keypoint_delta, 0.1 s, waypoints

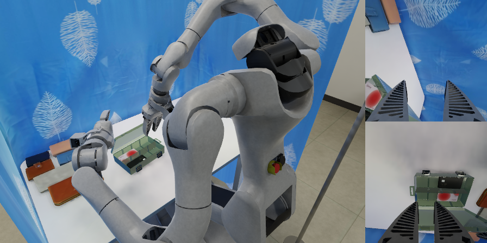R -142 629 845, -26 94 23, -67 0 -75, 38. L -301 561 804, -13 30 95, -4 -95 30, 94. Camera 756, 0 56 83, 100 0 0

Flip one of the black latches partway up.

R556561451461471539455470533 L473518507497494500498503498
